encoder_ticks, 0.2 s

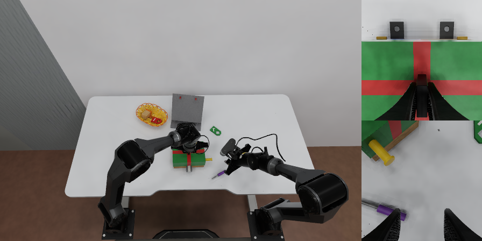R joints 25 74 -23 15 10 -39, 235 -174 106, 38 27 -88, 74 -66 12, 37. L joints -50 112 -79 11 53 -61, 284 8 94, 18 1 -98, 5 -100 0, 10. Camera -156 42 1027, 54 0 -84, 1 -100 0
2334,2895,1787,2218,2167,1599,37,1479,3326,1153,2176,2652,1358,10

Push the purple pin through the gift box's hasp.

2385,2962,1770,2049,2180,1466,37,1479,3326,1153,2176,2652,1358,0
